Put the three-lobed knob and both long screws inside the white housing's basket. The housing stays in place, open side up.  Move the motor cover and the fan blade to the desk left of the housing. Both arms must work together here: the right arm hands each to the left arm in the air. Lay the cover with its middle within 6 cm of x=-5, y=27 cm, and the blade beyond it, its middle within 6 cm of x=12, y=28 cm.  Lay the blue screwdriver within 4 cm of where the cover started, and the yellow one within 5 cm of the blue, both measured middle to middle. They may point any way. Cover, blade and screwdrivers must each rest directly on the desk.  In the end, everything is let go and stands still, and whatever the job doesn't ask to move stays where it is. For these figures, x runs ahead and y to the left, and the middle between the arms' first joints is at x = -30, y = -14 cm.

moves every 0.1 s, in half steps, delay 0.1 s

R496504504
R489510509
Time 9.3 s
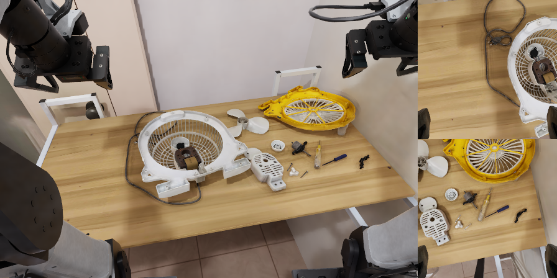C542 R577564360501588547600500498098 L443563358498588548600500504098

R466532532500506500500
R443550551502512500500
R424574565500520502500
R419588573496530502500
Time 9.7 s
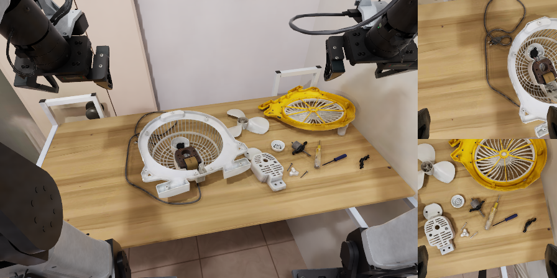C542 R568570369500587549600500500098 L443563358498588548600500504098

R415596581496534502487
R417598583496536500487
R416580589502538500479
R414566595508538502485
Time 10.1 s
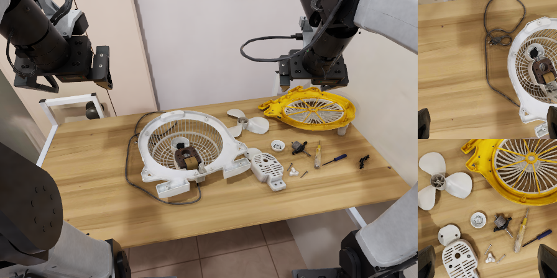C542 R551587383505588547599500490078 L443563358498588548600500504098

R412566599510536503483
R410560603512536503489
R412564599512534501495
R412568595512532501500
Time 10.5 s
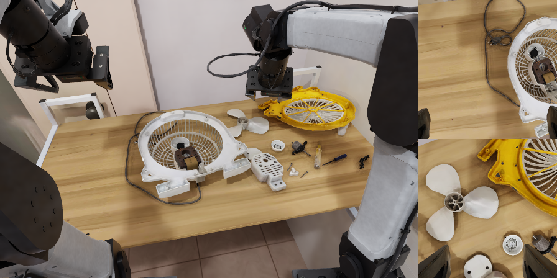C542 R535603399511588545597499477061 L443563358498588548600500504098

R429560578512528503500
R446550565512524503500
R469520544512518503500
R482498533512512501500
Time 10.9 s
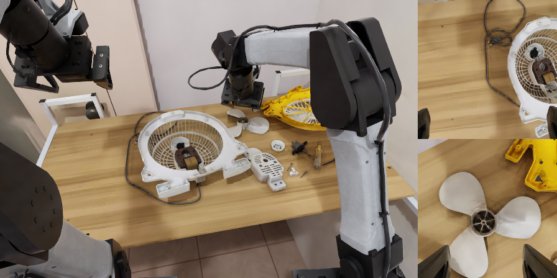C542 R525617407516588544594499467061 L443563358498588548600500504098

R489482521512508501500
R489478519512504501500
R493494510506502498500
R498508500500502498500
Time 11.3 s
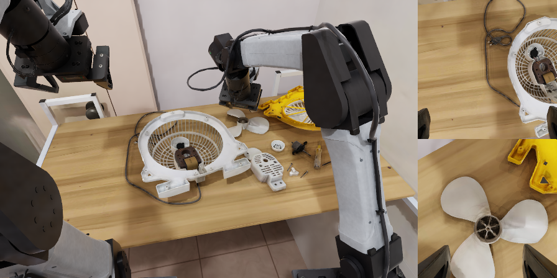C542 R525617408517588545594500465061 L443563358498588548600500504098

R498508498
R498508498
R498508498
R498508500
R496506500
R496506500
R496506500
R496506500
R496506500
R498506500
R498504500
hold
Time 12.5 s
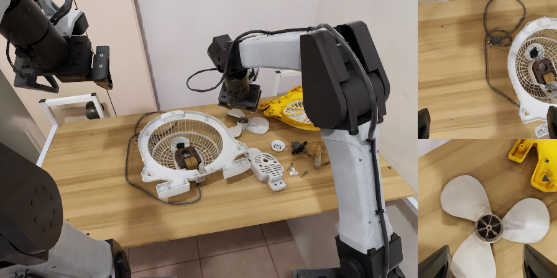C542 R525618408517588545594500465061 L443563358498588548600500504098

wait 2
R513508511498500500495
R527514520496498502495
R529530524496498502492
R526538530500498504494
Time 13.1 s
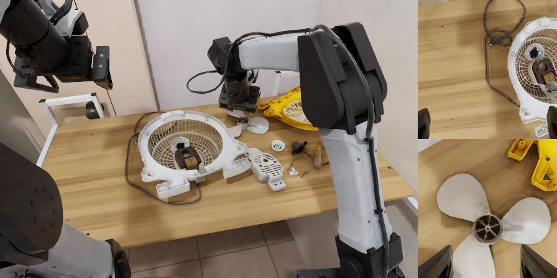C542 R526620409518588544593499464055 L443563358498588548600500504098

R523546519500498498500
R522556505498500494500
R502556494
R483548489498498498500
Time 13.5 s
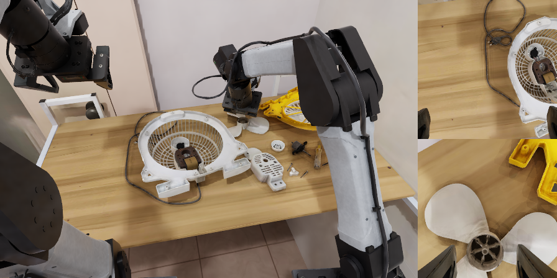C542 R528626412518587546593500464051 L443563358498588548600500504098

R487536491
R488526493
R498516496
R504512498
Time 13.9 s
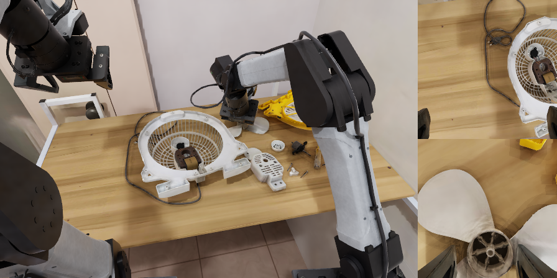C542 R526632411518587546594499465051 L443563358498588548600500504098

R504508498500500500494
R504506498500500500494
R504504498498500500488
R504502498500500500488
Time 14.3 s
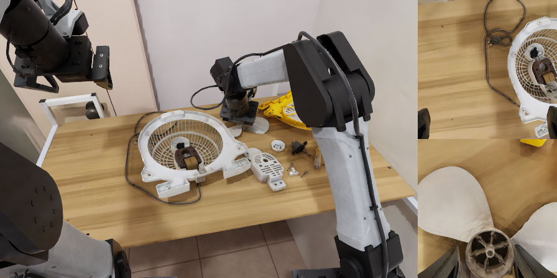C542 R526633411518587546594499465043 L443563358498588548600500504098

R504502500500500500488
R504502500500500500488
R504502498498500500488
R504502498498500500494
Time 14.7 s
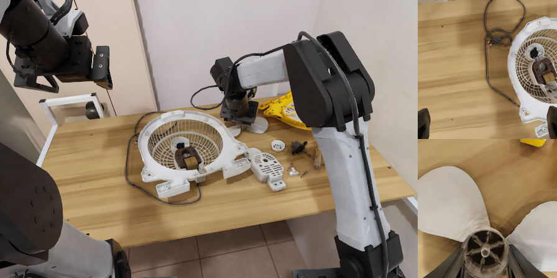C542 R526633411518587546594499465036 L443563358498588548600500504098

R504502500500500500494
R502502500500500500494
R504502498500500500504
R504502500
R504502498
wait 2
R504502498
hold
R502502498
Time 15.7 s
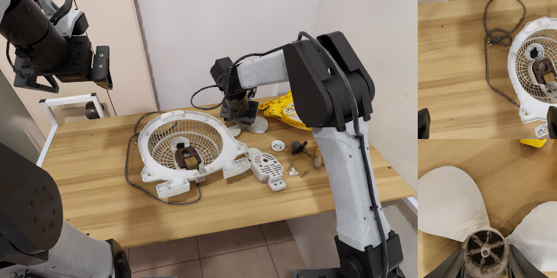C542 R526633411518587546593499465036 L443563358498588548600500504098

R502502498
R502502498
R502502498
R502502498
R500460504502500502500 L518502505500508498500
R498420508508500504500 L535504510502516498500
R507382512508498506500 L566516528505532490500
R517348521509496511500 L591526544507546484500
R511314525517476513500 L625536558509562477500
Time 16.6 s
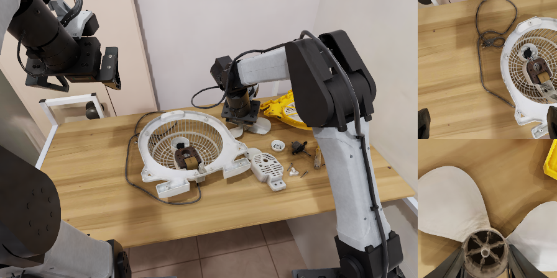C542 R528629408520590539594494465036 L449565361505587550600498493098

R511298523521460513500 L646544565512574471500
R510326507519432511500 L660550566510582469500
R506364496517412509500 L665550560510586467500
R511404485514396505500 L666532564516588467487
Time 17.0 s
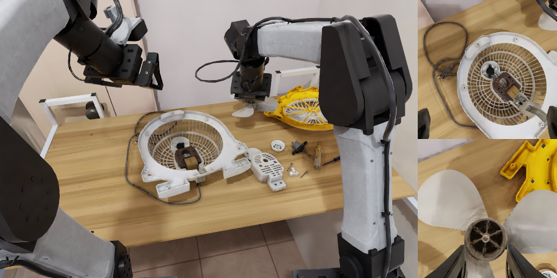C542 R531608409508588547598500483032 L468573373531582549592489461098

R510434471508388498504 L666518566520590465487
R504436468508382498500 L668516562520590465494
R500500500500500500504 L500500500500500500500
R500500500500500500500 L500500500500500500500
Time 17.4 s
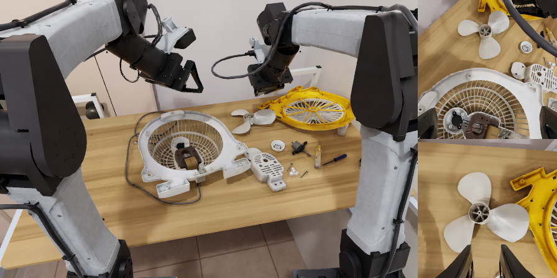C542 R537603407488589545597500526023 L491582384558575533568479429086

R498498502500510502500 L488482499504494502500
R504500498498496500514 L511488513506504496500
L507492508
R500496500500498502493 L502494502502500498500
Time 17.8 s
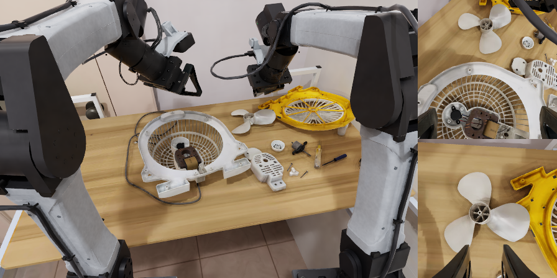C542 R536603407489589545597500523031 L489583383555576534570479432086

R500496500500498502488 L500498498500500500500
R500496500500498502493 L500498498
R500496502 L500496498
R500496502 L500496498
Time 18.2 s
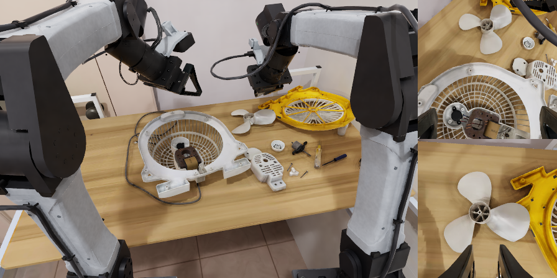C542 R536603406489589545597500523022 L489583383555576534571480432086

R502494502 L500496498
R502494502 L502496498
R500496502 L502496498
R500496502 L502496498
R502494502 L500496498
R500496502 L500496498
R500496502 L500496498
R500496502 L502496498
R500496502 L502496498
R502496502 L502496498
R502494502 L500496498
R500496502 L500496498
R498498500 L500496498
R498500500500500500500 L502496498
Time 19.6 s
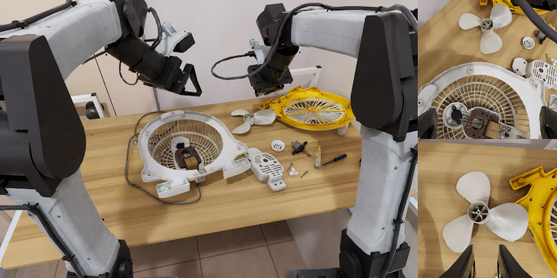C542 R537603407490589545597500523021 L488583383555576534571479432086

L502496498
L500496498
L500496498
L500496498
L502496498
L502496498
L502496498
L500496498
L500496498
L500496498
L502496498
L502496500
L500496500
L500496498
R498502502500502498500 L497484488
R496506504502504498500 L493472476504500498500
R489518509506516492510 L481470477506500498500
R481530515511528485510 L471472482508502498500
R468534526517540479523 L458502493500502498500
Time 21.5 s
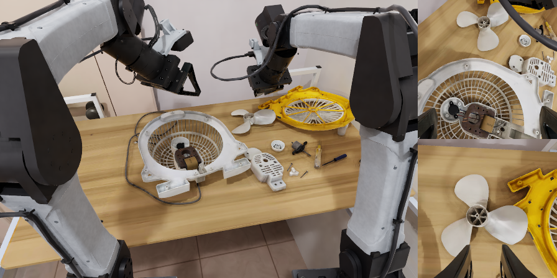C542 R535605408494587548598497519031 L486580379554576534571480433086

R466530538521550477519 L456526503494504498500
R478534531520554473516 L466524504494506498500
R488530525520556471508 L476520503496506498500
R496506528523548477500 L490510505500506498500
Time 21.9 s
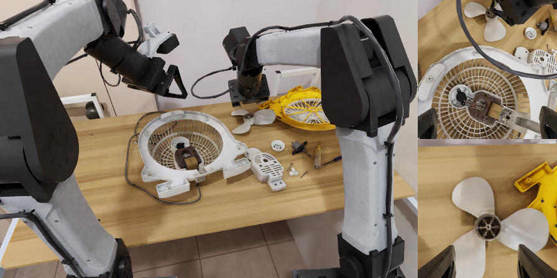C542 R529615410513586550599484503054 L480582379554578533572478434086

R500490528523540483500 L496502504502506496500
R505476524521528491500 L499500510504504496500
R503470520518518495500 L499498518508504496500
R501478514514510497500 L501498518506502496500
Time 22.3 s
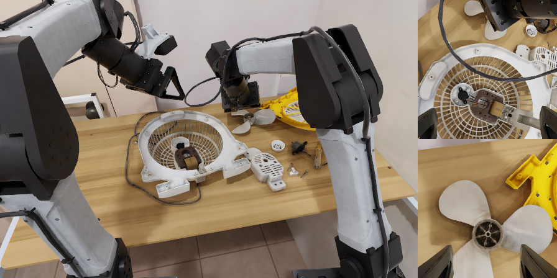C542 R528619412529581551596475486056 L479582379554577533571479433086

R497490510512506499500 L499500514504502496500
R495492510510504499500 L499502510
R498496504506504498500 L499502512
L499502510
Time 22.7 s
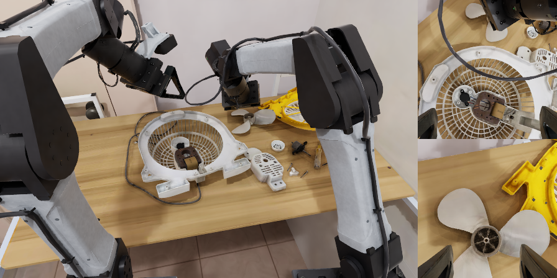C542 R529618413530579553595476482056 L479582380554577533571479433086

L499502510
R498496500 L499502510
L499502510
L499502512
L500504508
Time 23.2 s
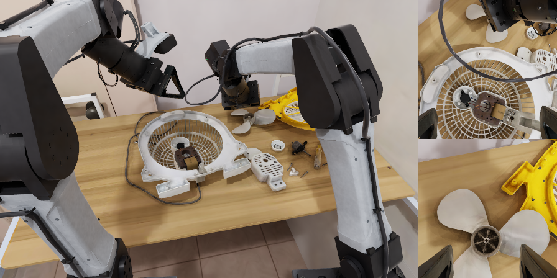C542 R529618413530579553595476482056 L479582380555577534571479432086

L500502506
L500500504
L500500506
L500502506
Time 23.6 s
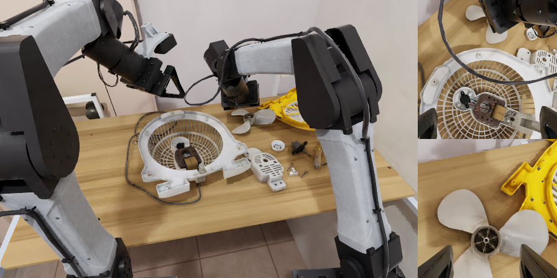C542 R529617413531578554595475481056 L479582380555576534570479432086

L500502506
L500502504
L500502504
L500502504
L500502504
L500502504
L500502504
hold
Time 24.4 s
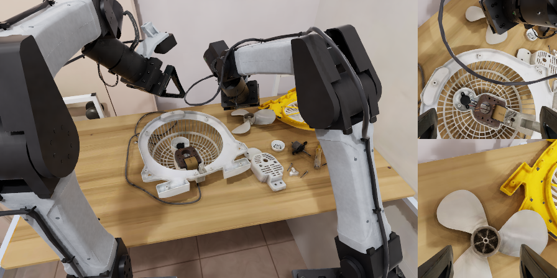C542 R529617413531578554595475481056 L479582381556576534570479432086

hold
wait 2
R515492519502500498500
R530484536504502498500
R530514530498498498494
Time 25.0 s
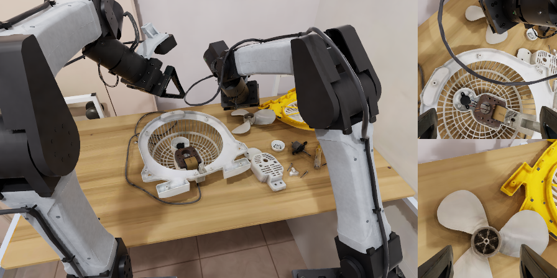C542 R529618414531578554595475481056 L479583381556576534570479432086

R527540522494496502494
R522552507494496502500
R518562493492496502500
R525552489492498496500
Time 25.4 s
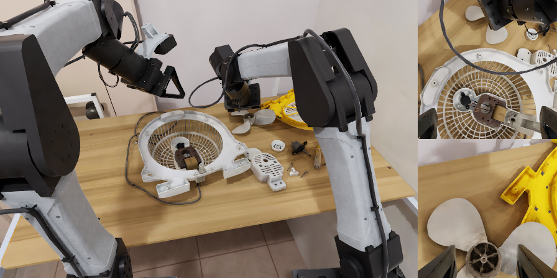C542 R531623417531578555595476481051 L479583381556576534570479432086

R532540494496502494500
R512526495498500496500
R493520490500500498500
R491514491
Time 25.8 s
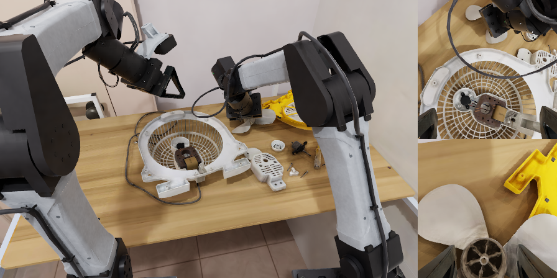C542 R533630416532578554595475481051 L479583381556576534570479432086

R496510492
R500506494498500500494
R506504496500502500494
R506502498500502500488
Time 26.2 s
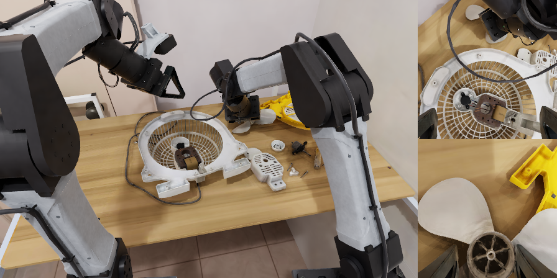C542 R531631415532578554595474482047 L479583381556576534570479432086

R506502498500502500488
R504500498498502500488
R504500498498500500488
R504500498500500500488
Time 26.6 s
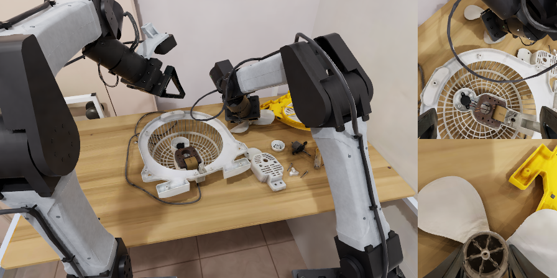C542 R532631415532578554595474481036 L479583381556576534570479432086

R504500498500500500494
R504502498498500500494
R506502496498500500494
R506500496498500500504
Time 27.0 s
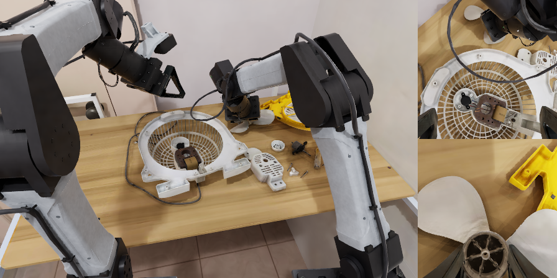C542 R532631415532578554595474481036 L479582381556576534570479432086

R506502496
R504500496
R504500496
R504500496
R506500496
R504500496
R504502496
R506502498
R504502496
R504500496
R504500496
R502460502504500502500
R500418508508500504500
R494394506506496504500
R485372509507490508500
R501372518513484513500 L518488503506506500500
R523382517515480515500 L536476508510512499500
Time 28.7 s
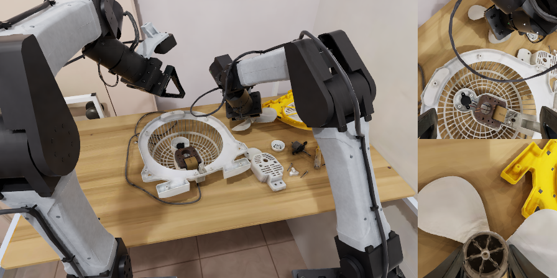C542 R532624413531580551595473485036 L479582381556576534570479432086

R524392501513454517500 L557482516510522495500
R527408484507432514500 L575498519509530491500
R516412467503408512500 L593514522507536486500
R498410462503394514500 L603518524505540482500
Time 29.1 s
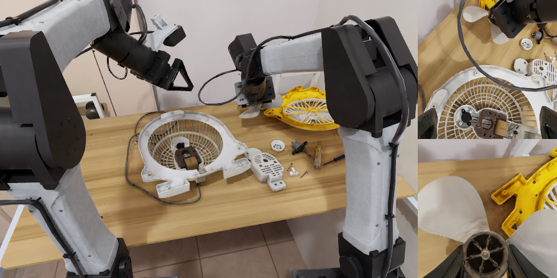C542 R536614413515579559598480502036 L486580385561572533563482424086

R490398459505384516500 L611514523507544480500
R484388459507380518500 L613510523509546481500
R480410459505380520500 L609512515505546480500
R474422470508382527500 L606514509503546480500
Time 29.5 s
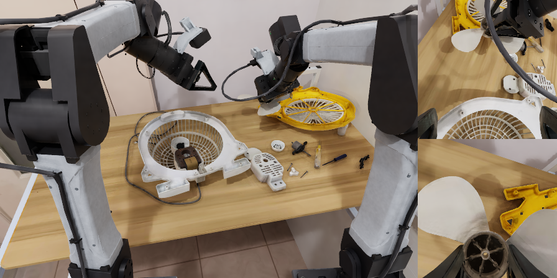C542 R541606405477584549584492554036 L504584392574564520541480411086

R469418482516396527500 L590512504501540482500
R471430488518412525500 L574508501501534486500
R472444494519436521500 L552500495503522490500
R478448503521458517500 L535498492502516492500
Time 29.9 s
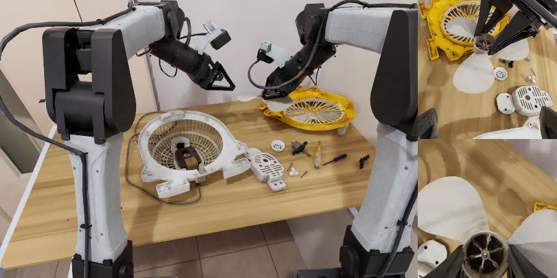C542 R540600401453582533558500581036 L514586395580559508526478406086

R484456505517474513500 L510496501504506494500
R490462503513484511500 L491496515506500496500
R484480503508490506500 L490512507500498498500
R478494501504494504500 L492526498492498500500
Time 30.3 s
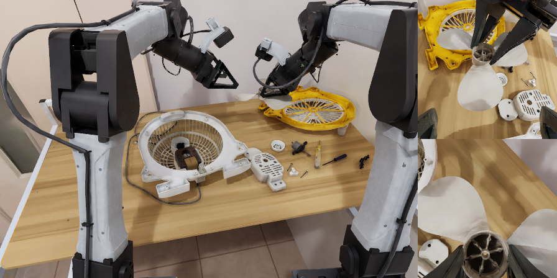C542 R538598401447579531548498588036 L515585396582557508522481404086

R482494503 L496528492490500501500
R484494501 L499528488488500501500
R490494497 L499526488490500501500
R492494500 L499526488490500501500
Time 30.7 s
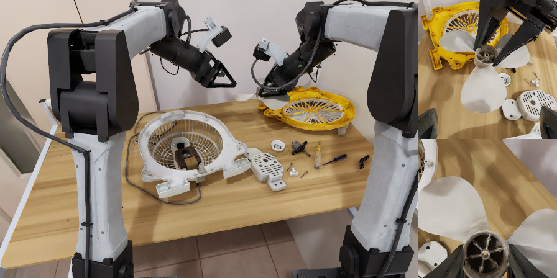C542 R537598401447579531547497588036 L515585397582556509523482404086

R492492500 L499526488490500501500
R492492498 L499524488490500501500
R492492498 L499524488490500501500
R492492498 L500518492492500500500
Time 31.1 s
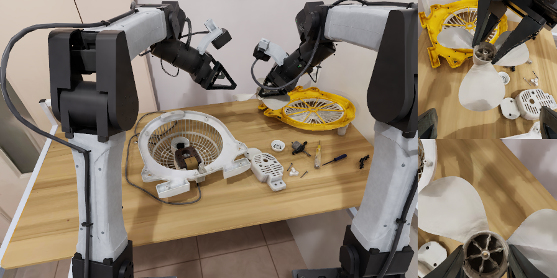C542 R537598401447579531547496588036 L514586397582557508523481405086

R492492498 L500516492494500500500
R492492498 L500516492494500500500
R492492498 L500514492494500500500
R492492498 L500510492
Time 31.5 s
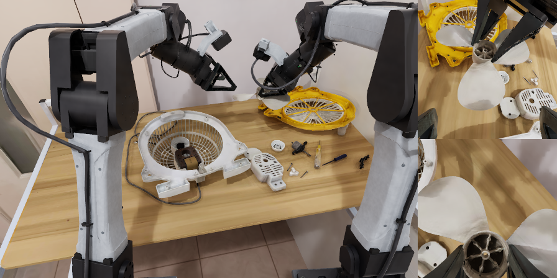C542 R537598401447579531547496588036 L514587397582557508523480405086

R492492498 L500510492
R494494498 L500506494
R496494500 L500504496
R498496500 L500504496
